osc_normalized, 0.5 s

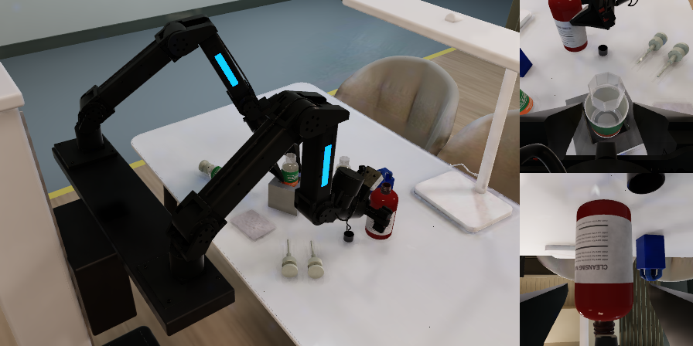R 518 -237 99, 90 6 -44, -7 100 0, 82. L 432 -8 105, 9 -78 -62, -99 -11 -1, 57. Camera -269 -857 871, 47 67 -57, 82 -58 0

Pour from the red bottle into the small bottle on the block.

[0.242, 0.012, -0.129, -0.004, -0.002, -0.004, -0.19, 0.000, 0.000, 0.000, 0.000, 0.000, 0.000, -0.37]
